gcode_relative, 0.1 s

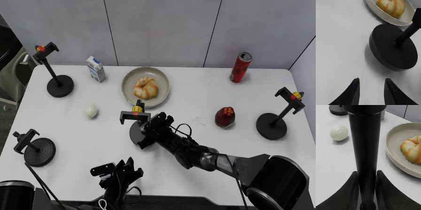R 338 63 131, 63 65 -43, 72 -70 0, 16. L 210 114 89, 83 -8 -54, 18 -89 42, 25. Camera -9 -4 846, 51 2 -86, 4 -100 -1

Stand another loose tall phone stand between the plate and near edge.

T1 G91 G1 X0.2 Y0.1 Z-5.6 A-0.1 B0.1 C0.0 S0.0
T2 G91 G1 X-0.1 Y0.0 Z-0.3 A0.0 B0.0 C0.0 S23.7
